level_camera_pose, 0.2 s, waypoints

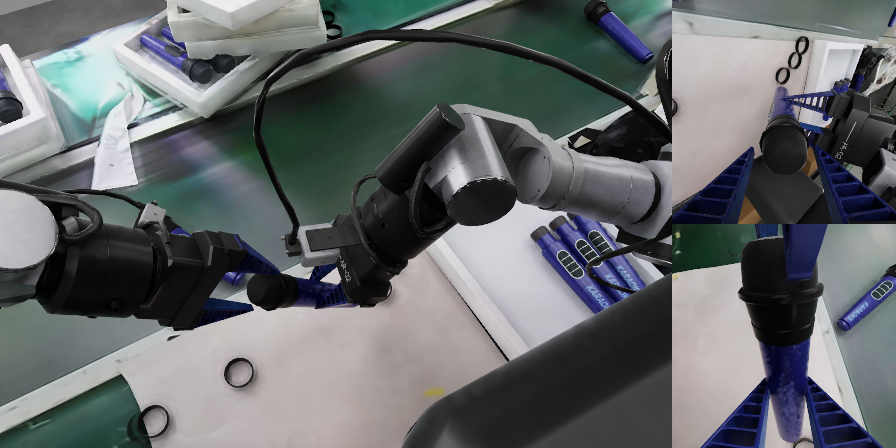R -27 620 261, -61 76 -20, -32 0 95, 34. L -94 549 238, 66 71 25, 56 -68 46, 62. Camera 751, 0 86 51, 100 0 0
R493655315439576480468500595034 L477637309566571525556432546062

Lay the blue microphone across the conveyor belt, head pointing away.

R494656316439577480469500595000 L472632307566571525557432546062
